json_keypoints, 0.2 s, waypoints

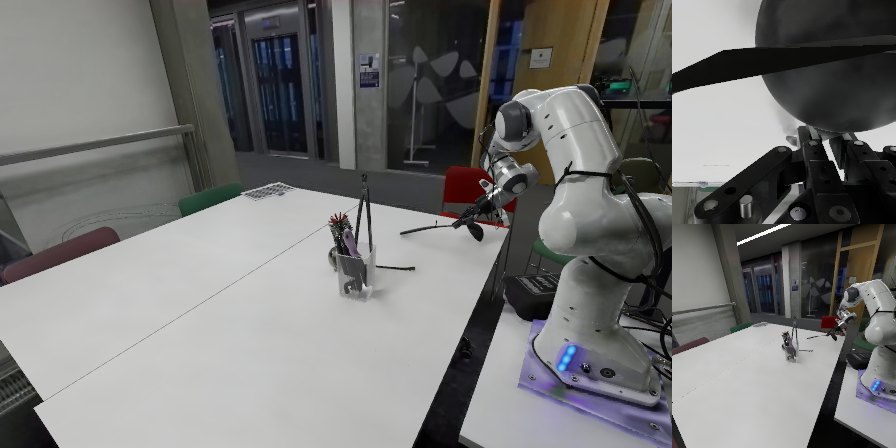R 416 -520 76, 68 27 -68, -34 94 3, 14. Camera 90 750 657, 54 -73 -41, -81 -58 -5
{"arm": {"points": [335.0, -552.9, 157.4, 422.3, -536.6, 75.0, 410.6, -504.3, 76.1]}}

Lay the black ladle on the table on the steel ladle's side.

{"arm": {"points": [336.5, -561.3, 143.5, 424.2, -539.7, 63.9, 417.4, -520.9, 64.0]}}
